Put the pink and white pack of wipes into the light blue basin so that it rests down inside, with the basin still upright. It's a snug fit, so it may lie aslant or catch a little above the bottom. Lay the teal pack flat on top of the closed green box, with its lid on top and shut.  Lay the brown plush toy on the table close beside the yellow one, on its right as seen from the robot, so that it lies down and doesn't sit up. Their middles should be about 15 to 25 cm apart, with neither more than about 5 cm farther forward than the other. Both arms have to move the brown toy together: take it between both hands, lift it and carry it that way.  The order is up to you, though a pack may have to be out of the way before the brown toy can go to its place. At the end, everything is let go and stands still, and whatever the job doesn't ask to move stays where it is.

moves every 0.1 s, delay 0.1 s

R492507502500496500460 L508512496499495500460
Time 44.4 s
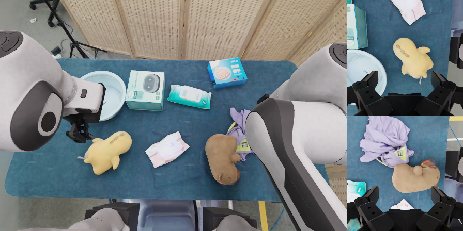C568 R564632292501600499495499400085e559546175 L440631297502600500495500400085e435547179

R483515504500491501460 L516523491498491499460
R475522506500486501460 L524535487498486499460
R469529507499484502460 L530544484497484499460
R466533507498483503460 L532547483497483499460
R473528506498487503460 L525537486498487499460
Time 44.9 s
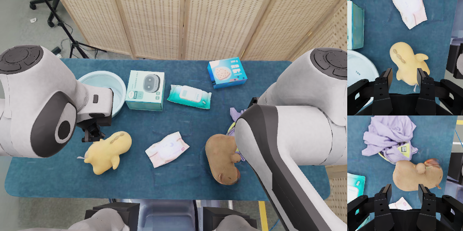C568 R559636294502600501506501400041e560546176 L446639294502600498508498400034e436547179

R473528507497486503464 L525536487498487499473
R472528507498486503479 L526537488498486498488
R469530508498484504494 L530541486497485498500
R474526506498487503500 L525535488497488498500
R473527505497487503500 L525537487496488499500
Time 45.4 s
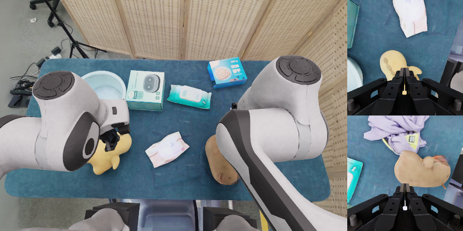C568 R550644296500600500523500403001e562543183 L454651289504600497524496403002e437547180

R472528506497486503500 L527539487497486498499
R469530507498484504499 L530543486496484498499
R474526505498487503499 L525537487497488499499
R474528505498487503499 L525538486496487499499
R474528505498486503499 L526539486496486499499
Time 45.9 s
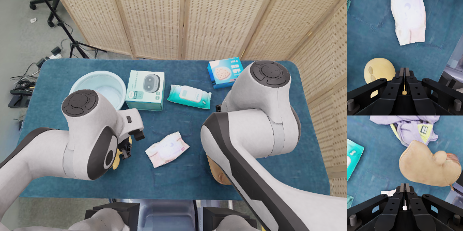C568 R542651299499600500538500407001e563541191 L462662285506600495539493408002e438544184

R471530506498484504499 L529543485496484499499
R476525504497487503499 L524536486496488499499
R473530505497491502499 L517526489497492499499
R469532507498495502499 L510516493498496499499
R466534509498497502499 L506509496499497500499
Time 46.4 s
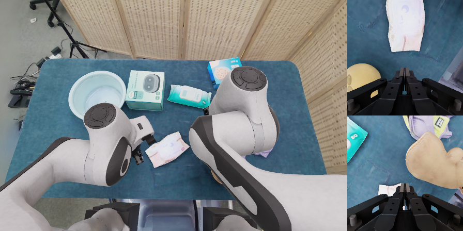C568 R534659300497600499551501414001e561539200 L469672281508599493550490414002e439542192

R471529508498498502499 L504506497
R474527508497500501499 L504505496
R477524508497501501499 L504505496
R478522507498502501499 L504505496
R479520506 L503505497e506500502
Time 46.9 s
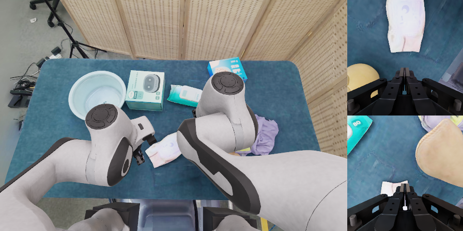C568 R526668303497600499553500416001e558539210 L469673281508599493552490415002e439542193

R481518504 L502504498e506500502
R483516503 L500502500
R485514503 L496501502
R486514503 L495500503
R486514503 L496499503
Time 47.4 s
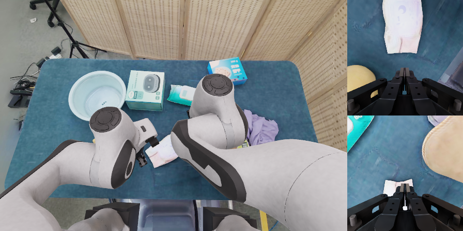C568 R522671304497600499553500415001e556539215 L471674280508599493553490416002e440542193

R486514503 L498499502
R488512502
R490510502
R492508501
R493507501
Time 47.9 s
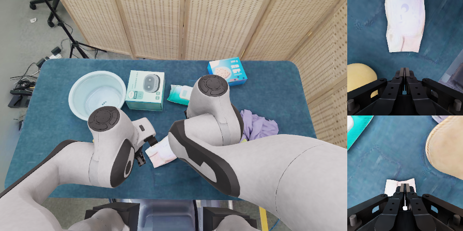C568 R521673304497600498553500415001e556539218 L470675280508599493553490416002e441542194

R493506501
R493506501
R493506500
R495505500
R497503500
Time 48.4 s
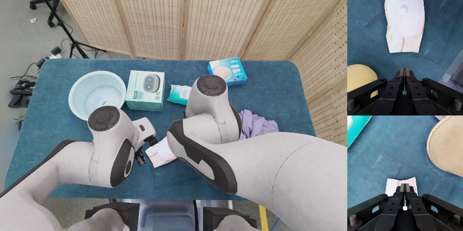C568 R519674305496600498552500415001e555540219 L470674281508599493552490415002e441542194

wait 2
R501498500
R501498500
R502498499
R502498499
R502498499
R502498499
R502498499
R502498499
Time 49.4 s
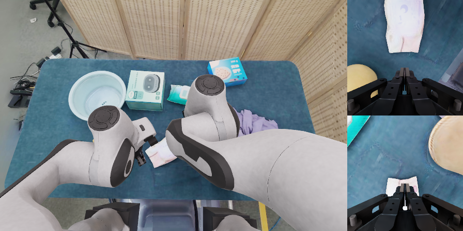C568 R518675305496600497552500415001e555540221 L470674280508599493552490415002e441542194

R502498499
R502498499
R502499499
R502499499
R502500499
R502500498
R502501498
R502501498
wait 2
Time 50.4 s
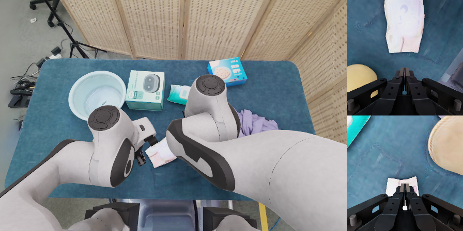C568 R519675305496600497552500414001e555540221 L470674280508599493552490415002e441541194

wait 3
R500512501 L499513499
R501525501 L499525499499500499499
R501539502 L498540499
R500552504 L497551498498501499499
R500556506 L498554496
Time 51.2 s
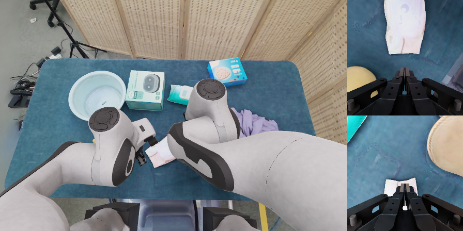C568 R520680304496600498551501414001e554541224 L470680281510599493552489416002e442540202

R499556507 L499553496
R498548507 L500544497
R498540508 L502535499
R497532509 L504527501
R497527510 L505522503
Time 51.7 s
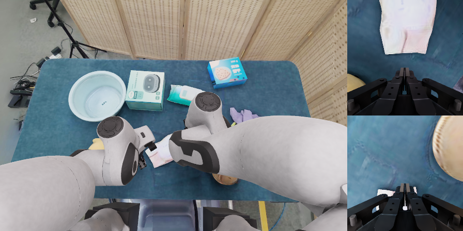C568 R520695302496600497550500414001e550544237 L468696279509599489552486416002e445540224

R497524511 L505518503
R497522510 L505516503
R497521510 L505514502
R496521509 L505513502
R496518509 L505510502
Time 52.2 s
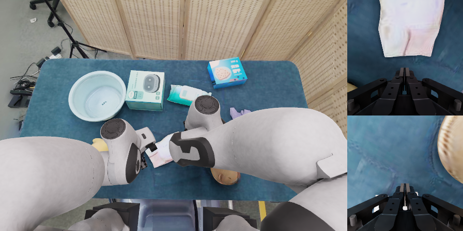C568 R520699303495600497550500413001e549546241 L468701280510599489552486416002e446541233

R496516509 L505508501
R497515509 L505507501
R497514509 L505506502503501501499
R497514509 L505505502503502501499
R497514509 L505505501503502501499
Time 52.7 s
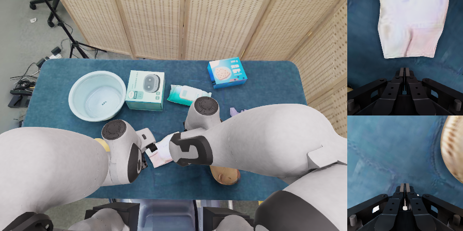C568 R520702303495600497550500413001e549548244 L468704280510599489553486416002e446543237

R497515508 L505505501
R496515508 L505506501
R496515508 L506506501
R496514508 L506505501
R496512509 L506504501
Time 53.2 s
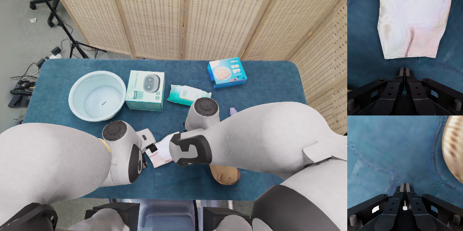C568 R520703303495600497549500413001e548548245 L468705280509599490552486416002e447543239

R496511509 L505502501
R497510509 L505501501
R497510508 L505501500
R497510507 L503501500
R497508504
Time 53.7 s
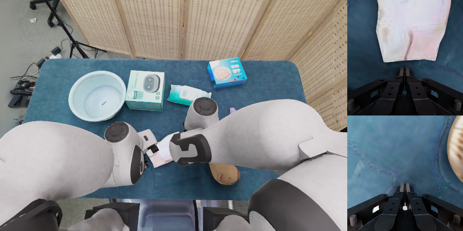C568 R520704304496600497551500414001e548549247 L469706280509599491551488415002e447544241

R498505502
R498501501
hold
hold
hold
L499500500
L499501500
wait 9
R499498500
R499497500
R497497499 L500500500
R496497499 L502500501
R493497497 L505500502
R490497495 L507500504
R487497494 L510500505
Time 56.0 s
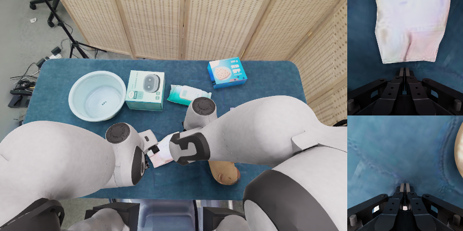C568 R520706305496600497553500415001e547550249 L470706280509599492551488415002e448544241

R484497492 L513500507
R481497491 L515500508
R479497489 L518500510
R500500500 L500500500500500500499
hold
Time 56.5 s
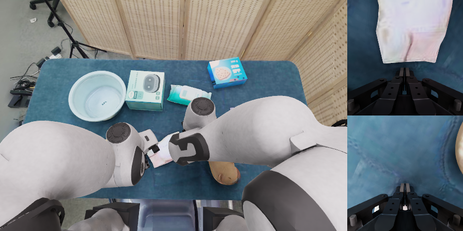C568 R519706305496600497553500415001e547550249 L470706280508599492553488416002e448544241

R502500501 L499495498
R502500501 L499494498
R502500500 L500493498
R502500501 L500492498
R502500500 L500492497
R502500501 L500491497
R502500501 L500490497
R502500500 L500489496
R502500500 L500489496
R502499500 L500488496
R502498501 L500487496
R501498500 L501487497
L501487497
R498498498 L504487498
R495498497 L506487500
R495498497 L506487500
R495498497 L506487500
R495498497 L506487499
R495498497 L506487499
R495498497 L505487500
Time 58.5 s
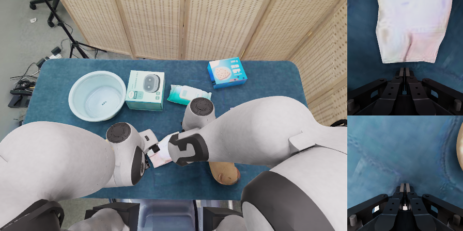C568 R518706305496600497553500415001e547551249 L470705280509599491554488417002e448544240

R495498497 L504489501
R495498497 L501493501
R495498497 L499497499
R495498497 L497501497
R495498497 L497503496
